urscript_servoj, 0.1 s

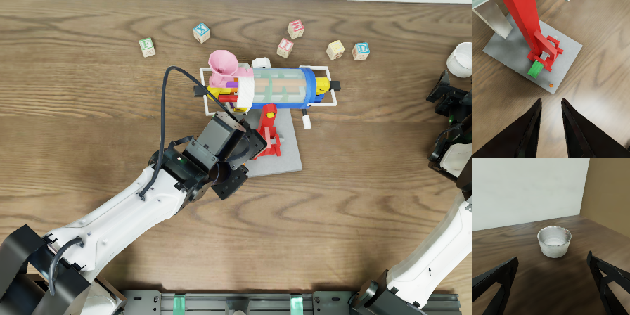R joints -34 138 63 63 -14 -3, 502 -534 55, 93 -32 -19, -33 -94 0, 100. L joints -39 88 52 -24 6 10, 274 9 93, 32 -38 -87, -76 -64 0, 30. Camera 40 33 856, 32 -3 -95, 0 -100 4
servoj([-0.5905, 2.4000, 1.1082, 1.0956, -0.2435, -0.0448]) # right
rq_move(3) # right
servoj([-0.6787, 1.5405, 0.9044, -0.4238, 0.1038, 0.1714]) # left
rq_move(178) # left

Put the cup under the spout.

servoj([-0.5862, 2.4513, 1.2044, 1.0515, -0.2387, -0.0438]) # right
rq_move(0) # right
rq_move(180) # left
